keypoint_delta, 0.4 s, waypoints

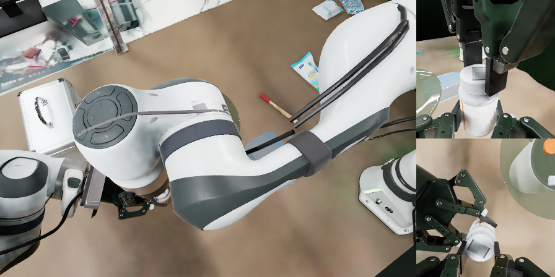R -98 579 126, 1 100 0, 85 -1 52, 38. L -102 636 132, 93 37 -8, -8 -1 -100, 45. Camera 880, 1 92 40, 100 -1 0

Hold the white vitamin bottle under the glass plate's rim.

R499493502533500516462501484 L502504501503500541496499462
